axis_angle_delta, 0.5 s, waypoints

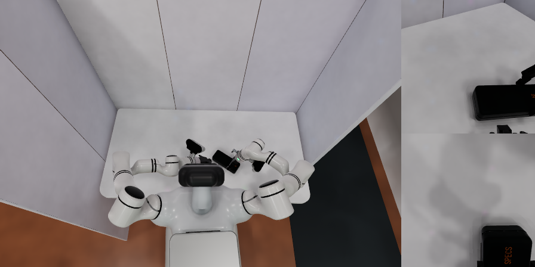R 314 -180 45, 17 22 -96, -79 62 0, 64. L 320 -57 87, 34 -54 -77, -69 -70 19, 0. Camera -183 6 1336, 48 -2 -88, -5 -100 -1

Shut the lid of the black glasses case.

right position: 0.0 0.0 -0.1; rotation: -0.35 -0.92 0.16 0.3; gripper: 2.1
left position: -0.1 -0.2 0.0; rotation: 0.65 0.00 0.76 0.1
